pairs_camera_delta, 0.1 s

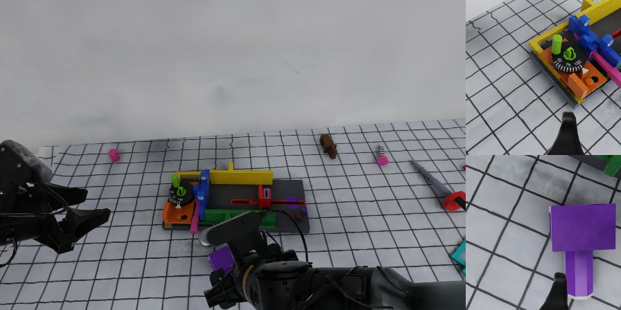R 17 194 486, -17 26 95, 91 -33 25, 65. L -222 79 447, 51 -1 86, 78 44 -46, 56. Camera 577, -4 -69 -72

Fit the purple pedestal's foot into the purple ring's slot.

R: position x=-14 y=+3 z=-4 rotation rx=+0.9 ry=-2.4 rz=-0.4 grip=+1 | L: grip=+1
